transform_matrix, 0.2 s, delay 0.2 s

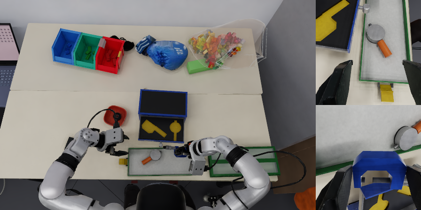R 240 -86 86, 1 45 -89, -6 89 45, 54. L 251 128 134, 1 -76 -65, -99 -10 11, 53. Camera 63 20 1018, 37 0 -93, 3 -100 2
right matrix: -0.998 -0.060 0.010 0.240 -0.049 0.891 0.451 -0.086 -0.036 0.450 -0.892 0.086; gripper: 0.054
left matrix: 0.148 -0.989 0.010 0.251 -0.643 -0.104 -0.759 0.128 0.752 0.106 -0.651 0.134; gripper: 0.053

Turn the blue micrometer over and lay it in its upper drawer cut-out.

right matrix: -0.998 -0.056 0.019 0.244 -0.024 0.684 0.730 -0.064 -0.054 0.728 -0.684 0.111; gripper: 0.013
left matrix: 0.063 -0.998 0.020 0.253 -0.337 -0.040 -0.941 0.080 0.939 0.052 -0.339 0.157; gripper: 0.052
